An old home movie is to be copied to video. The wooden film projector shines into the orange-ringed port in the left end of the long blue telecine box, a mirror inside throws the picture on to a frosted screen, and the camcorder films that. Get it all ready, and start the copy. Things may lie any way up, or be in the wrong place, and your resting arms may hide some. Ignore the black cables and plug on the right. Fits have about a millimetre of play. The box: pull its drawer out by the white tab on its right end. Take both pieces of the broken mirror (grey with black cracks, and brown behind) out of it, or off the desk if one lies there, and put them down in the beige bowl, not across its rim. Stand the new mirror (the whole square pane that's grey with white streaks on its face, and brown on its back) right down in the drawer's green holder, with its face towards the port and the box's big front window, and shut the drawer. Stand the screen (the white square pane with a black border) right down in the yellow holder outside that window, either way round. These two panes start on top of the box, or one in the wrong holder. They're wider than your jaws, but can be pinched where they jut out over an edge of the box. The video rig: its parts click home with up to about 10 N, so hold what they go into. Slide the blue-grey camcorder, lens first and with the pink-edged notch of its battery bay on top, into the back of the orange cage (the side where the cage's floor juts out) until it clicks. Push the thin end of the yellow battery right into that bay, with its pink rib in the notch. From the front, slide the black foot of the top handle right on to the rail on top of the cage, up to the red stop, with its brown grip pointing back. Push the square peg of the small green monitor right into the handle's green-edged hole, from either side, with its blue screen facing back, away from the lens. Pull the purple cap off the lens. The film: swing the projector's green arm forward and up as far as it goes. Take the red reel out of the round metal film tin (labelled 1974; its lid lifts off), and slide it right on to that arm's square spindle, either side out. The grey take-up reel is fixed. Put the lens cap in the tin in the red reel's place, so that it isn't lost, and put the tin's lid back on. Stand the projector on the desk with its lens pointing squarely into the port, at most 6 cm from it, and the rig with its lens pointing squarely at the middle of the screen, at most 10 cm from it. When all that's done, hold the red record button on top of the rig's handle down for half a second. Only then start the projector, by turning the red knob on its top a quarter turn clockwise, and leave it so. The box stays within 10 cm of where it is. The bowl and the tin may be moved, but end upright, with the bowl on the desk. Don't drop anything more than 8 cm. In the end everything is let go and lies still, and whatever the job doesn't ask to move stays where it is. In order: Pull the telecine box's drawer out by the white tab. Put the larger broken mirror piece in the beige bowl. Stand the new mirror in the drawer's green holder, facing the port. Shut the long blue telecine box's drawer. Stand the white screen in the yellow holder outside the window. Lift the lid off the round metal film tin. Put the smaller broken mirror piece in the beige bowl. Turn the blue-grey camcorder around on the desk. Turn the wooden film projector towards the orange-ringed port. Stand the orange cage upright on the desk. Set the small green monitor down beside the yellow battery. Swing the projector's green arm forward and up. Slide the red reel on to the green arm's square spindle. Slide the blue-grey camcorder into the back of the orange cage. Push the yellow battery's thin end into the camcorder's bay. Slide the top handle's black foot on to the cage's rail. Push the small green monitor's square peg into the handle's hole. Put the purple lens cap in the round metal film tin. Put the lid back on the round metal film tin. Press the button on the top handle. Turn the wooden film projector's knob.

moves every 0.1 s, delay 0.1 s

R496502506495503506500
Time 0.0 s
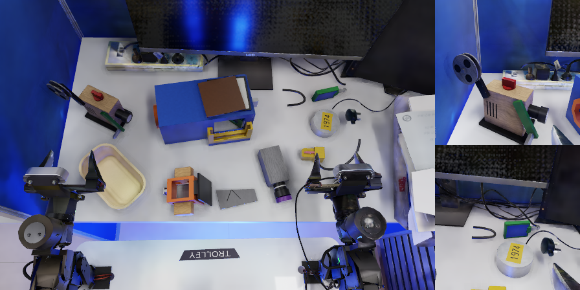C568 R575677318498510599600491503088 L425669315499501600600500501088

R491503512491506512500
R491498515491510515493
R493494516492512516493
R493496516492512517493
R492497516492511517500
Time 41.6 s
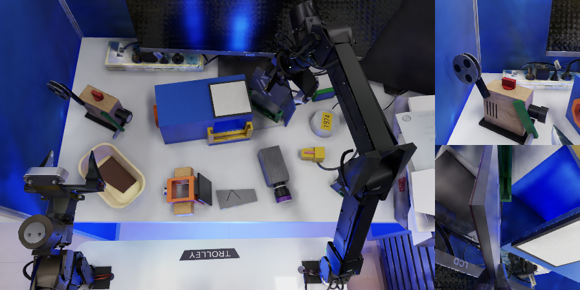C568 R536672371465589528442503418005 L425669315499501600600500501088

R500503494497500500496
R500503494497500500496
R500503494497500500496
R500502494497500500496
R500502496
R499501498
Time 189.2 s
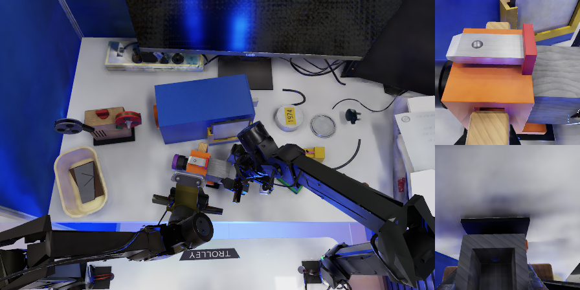C568 R509702313448585510479499402046 L495700308518550585598499479024

R478484506504497509490 L527499487494511491490
R476483507504497510490 L529499486493512491490
R476483507504496510490 L530499486493512491490
R476483507505496510490 L530499486493512491490
R476483507505496510490 L530499486493512491490
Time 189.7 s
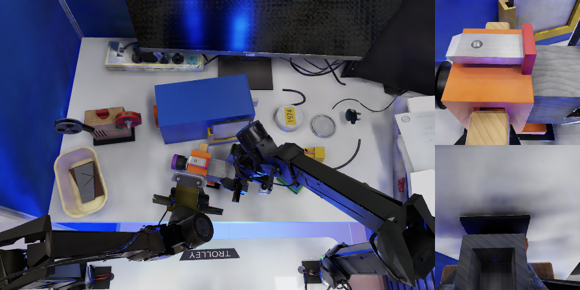C568 R509702313449585510479499402046 L495700308519550585598499479024

R476484507505497510490 L529499486493512491490
R476484507505497510490 L530499486493512491490
R476484507505497510490 L530499486493512491490
R476483507505497511490 L529499486493512491490
R476483507505497511490 L529499486493512491490
R476484507505497510490 L530499486493512491490
R476484507505497510490 L530499486493512491490
R476484507505497511490 L529499486493512491490
R483489505503498507490 L520499491495508494490
R490495504502499503490 L511500495497504496490
R494498503501500501490 L505501498499502498490
R498502502500501499490 L499501501500499500490
R498502502500501499519
R498502502501501500519
R499502502501501499515
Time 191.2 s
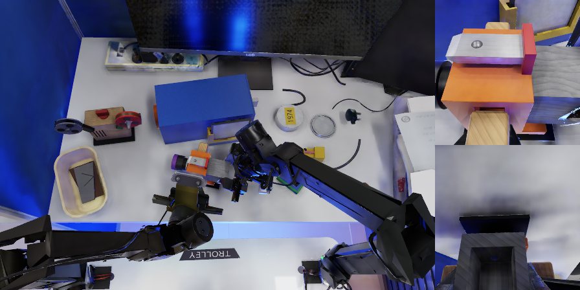C568 R508701313448585510479498402055 L495700308518550585598499480024

R503504501
R504505500500501497500
R505505500500501497500
R505504501500501497500
R512491498
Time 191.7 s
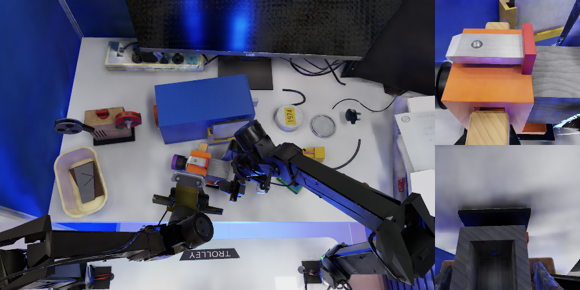C568 R508701314448585510479499402064 L495700308518550585598499480024

R518477497
R514477498
R514488500500498499500
R517497500
R527499504500498498500
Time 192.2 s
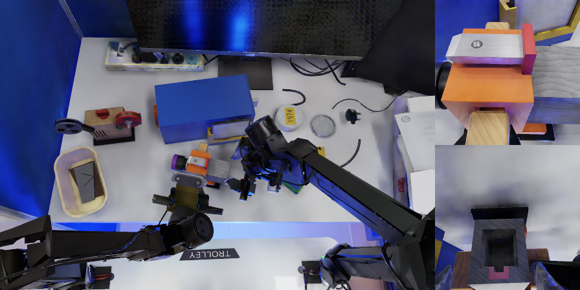C568 R515696314450586510478499403064 L495700308518550585598499480024

R533500506501497498500
R529502504500496497500
R529502503500496497500
R532501504500496498500
R536501507500496498500
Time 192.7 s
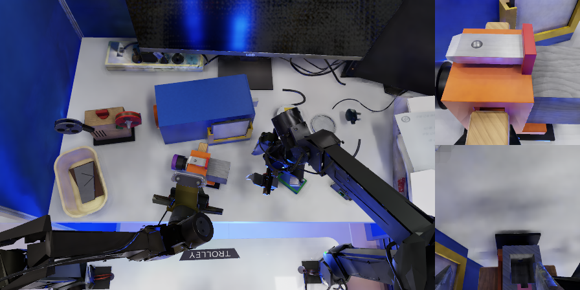C568 R529696317454588509479499402064 L495700308518550585598499480024

R522500504500496499500
R522501503500496499500
R529501505500496498500
R536502507500496497500
R522501503500496498500
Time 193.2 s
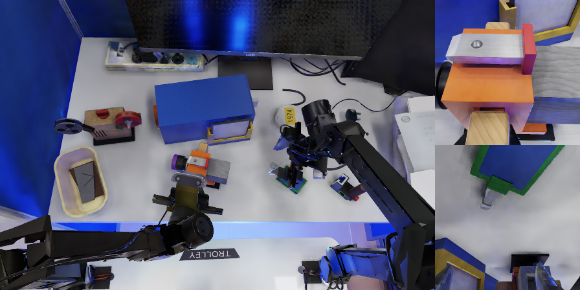C568 R544697321457590508482500402064 L495700308518550585598499480024

R522501503500496498500
R530501505500496498500
R537503507500497497500
R523502503499497498500
R523502503499496498496
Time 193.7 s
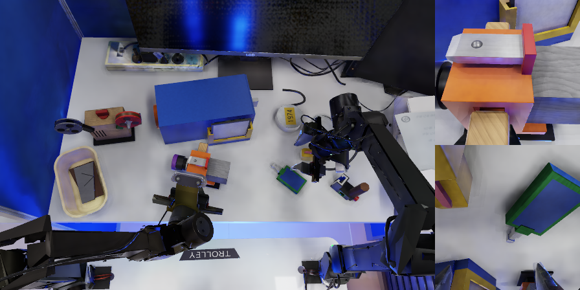C568 R558698325460592506485500401064 L495700308518550585598499480024

R530502505500496497500
R535502505500497497500
R524501503500497497500
R519501502499497498500
R518501502499497498500
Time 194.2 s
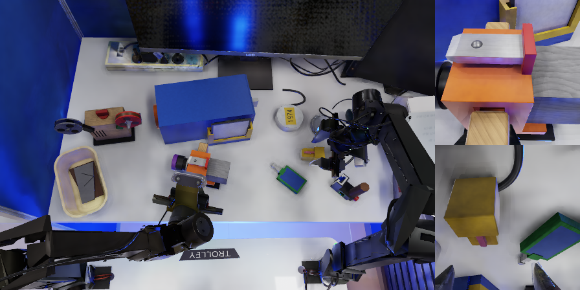C568 R570699328464593505488500401060 L495700308518550585598499480024

R519502502
R515501501
R512500500500498499500
R509500500
R508500500
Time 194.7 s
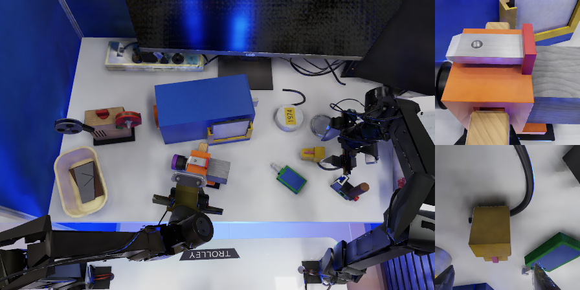C568 R577700329465594504489501401060 L495700308518550585598499480024

R508500500499499499500
R508500500
R508501500
R505501499
R503500499
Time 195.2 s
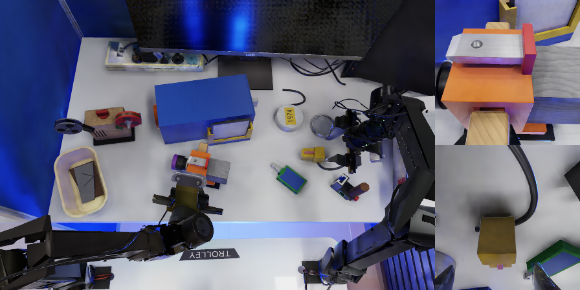C568 R580700330466594504490500401060 L495700308518550585598499480024

hold
hold
hold
hold
hold
hold
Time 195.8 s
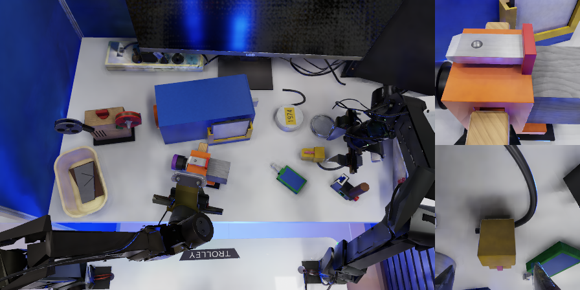C568 R581700330466594503490500400060 L495700308518550585598499480024

hold
R494514501500498499500
R488527501500497499500
R488525501
R493518503
R495517504
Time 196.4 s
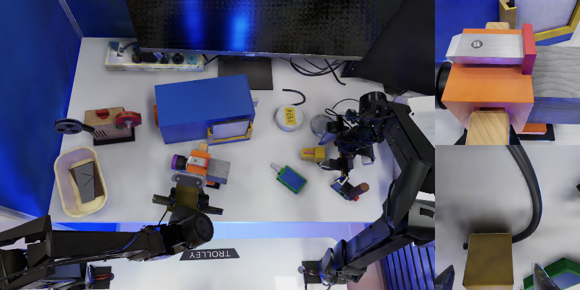C568 R578708330467594501494499400060 L495700308518550585598499480024

R495514502
R496508501
R498503501501500500460
R499502500500500500460
R499501500500500500460
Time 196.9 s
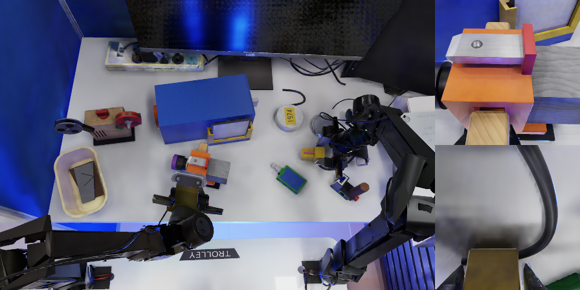C568 R576712330467594502494500400040 L495700308518550585598499480024

R499501500500500500467
R499501500500500500467
R499501500500500500467
R497493499
R496486499
R484480494500502502490
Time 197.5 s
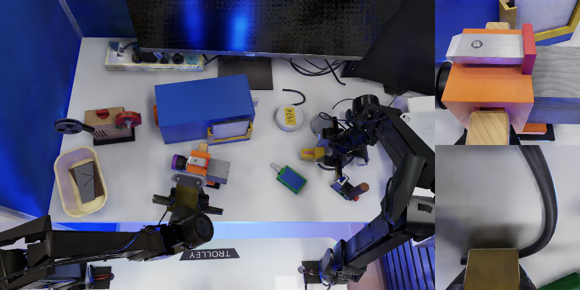C568 R576711330467594502494500400034 L495700308518550585598499480024

R474478490501503504490
R472482488500503505490
R471487487500503506490
R468490486500504506490
R463490486501504506490
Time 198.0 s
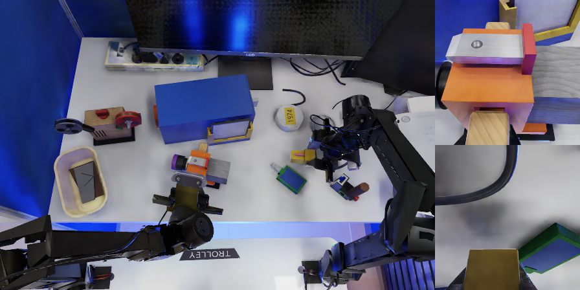C568 R565704324464593503492500400034 L495700308518550585598499480024

R475492492501503505490
R475494493501503505490
R470496490501503505490
R463496487501503505490
R475496493501503504490
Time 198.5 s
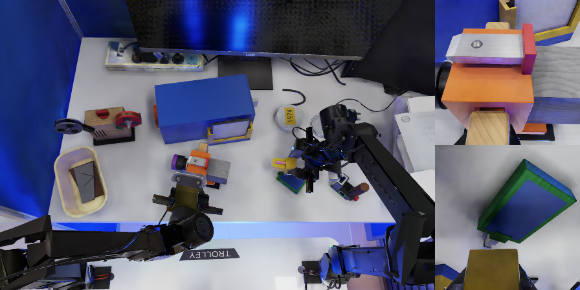C568 R551702318459591504490500401034 L495700308518550585598499480024

R475497495501504505490
R469499494501504505490
R465499492501503505490
R474498496501503504490
R480498499501503504490
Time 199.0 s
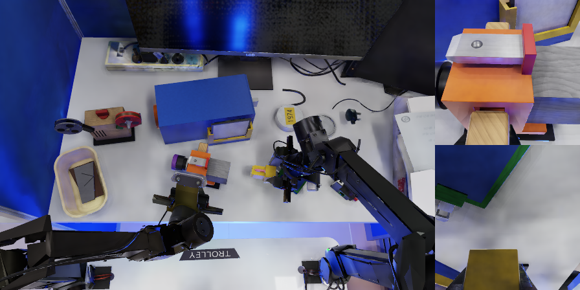C568 R538703313454589505487499401034 L495700308518550585598499480024

R482499499501503503490
R483498499501502503490
R486498500502502503490
R489498501502502502490
R490498501
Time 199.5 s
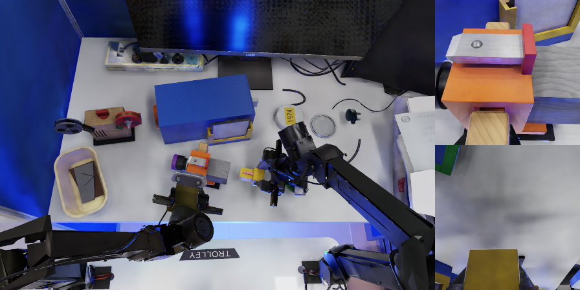C568 R530703311452587507485499401034 L495700308518550585598499480024

R491498502
R491498501501501502490
R491499501
R493499501
R496498501
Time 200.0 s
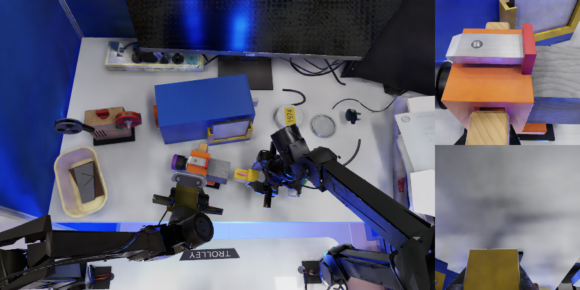C568 R527703310451587508484500401034 L495700308518550585598499480024

R498498502
R498498502
R498498502
R498498502
R499498501
hold
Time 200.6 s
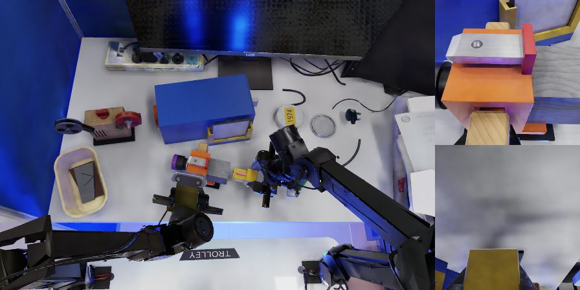C568 R526703310451587508483500401034 L495700308518550585598499480024

hold
R498499500500503500490 L501500500
R496498500501506499490 L502500499499501499490
R495499500501504499490 L502500499
R495500501 L502500499
R495501502 L502501499
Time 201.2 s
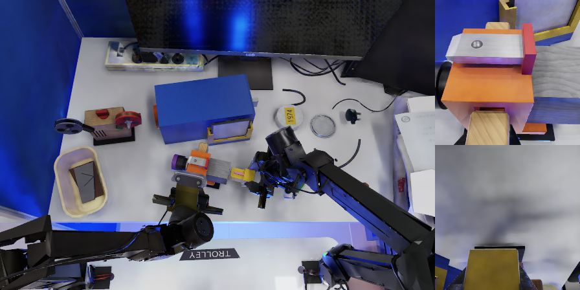C568 R525702310451587511479501402034 L495700308518550585598499480024

R495501502 L502501499
R495499503 L502500499
R494499504 L502500499
R493500504 L502500499
R491500504 L502501499
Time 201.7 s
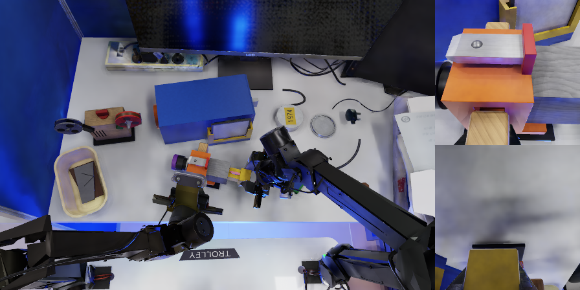C568 R522703311452587511479500402034 L495700308518550585598499480024

R490499505 L502501499
R490499505 L502500499
R490497505501500502490 L505500498499502499490
R490495504502499503490 L509500496498503498490
R489494504502498504490 L511500495498504497490
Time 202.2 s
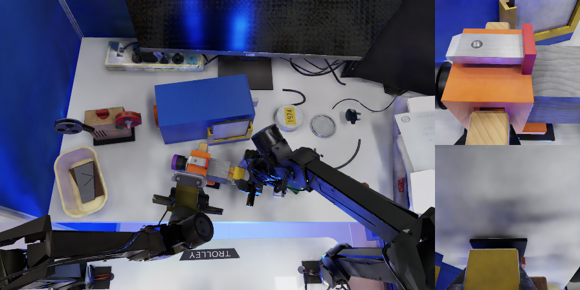C568 R518703312452587511479501402034 L495700308518550585598499479024

R487493504502498505490 L514500493497506496490
R483490505503497506490 L517500492496507495490
R482489505503497507490 L519500491496507494490
R481488506503497508490 L521499490495508494490
R481487506503497508490 L523499489495509493490
